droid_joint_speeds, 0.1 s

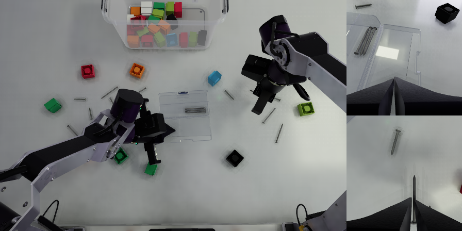R joints 12 113 76 -52 0 -47, 346 -221 46, -1 0 -100, 85 -52 -1, 2. L joints -32 106 40 9 30 39, 262 22 14, 14 -68 -72, -98 -18 -2, 0. Camera 119 6 751, 24 1 -97, -3 -100 -2

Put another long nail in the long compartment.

[0.05, -0.01, 0.01, -0.01, 0.02, 0.01, 1.00, 0.00, 0.00, 0.00, 0.00, 0.00, 0.00, 1.00]
